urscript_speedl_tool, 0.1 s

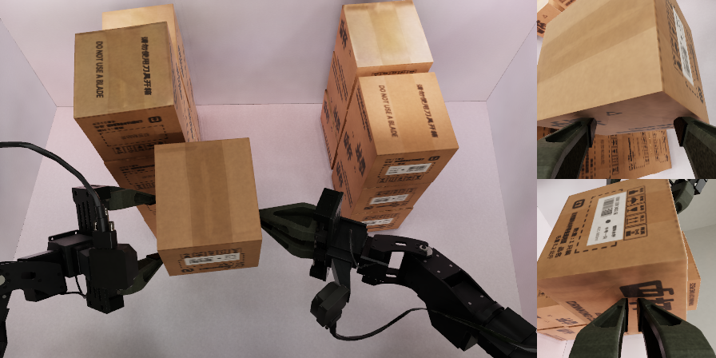R -6 594 234, -93 12 36, -3 -97 25, 6. L -152 588 213, 63 61 47, 7 56 -82, 69. Camera 985, 0 90 44, 100 0 0

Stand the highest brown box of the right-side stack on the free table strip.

speedl(in_tool([0.074, -0.058, 0.174, -0.05, 0.04, -0.01]), a=5) # right
rq_move(233) # right
speedl(in_tool([-0.167, 0.042, -0.091, 0.05, -0.20, 0.02]), a=5) # left
rq_move(0) # left
